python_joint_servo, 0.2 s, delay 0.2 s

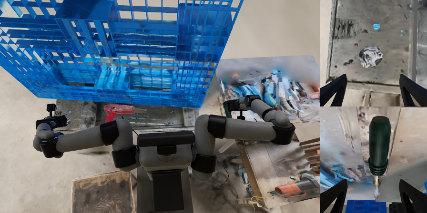R joints -27 102 -47 -111 -91 -31 -1, 338 -459 131, 35 -2 -94, 2 100 -1, 69. L joints -24 92 -49 -73 77 14 -27, 329 629 100, 50 3 -87, 6 -100 0, 69. Camera -181 26 1202, 46 -2 -89, -6 -100 -1
right.servo_j([-0.466, 1.786, -0.815, -1.943, -1.594, -0.546, -0.013])
right.gripper.move(0.069)
left.servo_j([-0.425, 1.599, -0.856, -1.281, 1.344, 0.245, -0.470])
left.gripper.move(0.069)

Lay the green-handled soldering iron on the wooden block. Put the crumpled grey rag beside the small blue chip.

finish()
